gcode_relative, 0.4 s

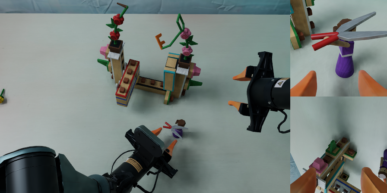R 273 -237 212, 51 25 -82, -86 15 -49, 53. L 217 -79 46, 68 -63 -38, -69 -73 -2, 49. Camera -11 -3 706, 48 -3 -88, -2 -100 2

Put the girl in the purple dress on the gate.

T1 G91 G1 X0.0 Y0.0 Z0.0 A0.0 B0.0 C0.0 S53.5
T2 G91 G1 X4.7 Y-8.8 Z-3.3 A-0.1 B0.2 C-0.6 S48.6
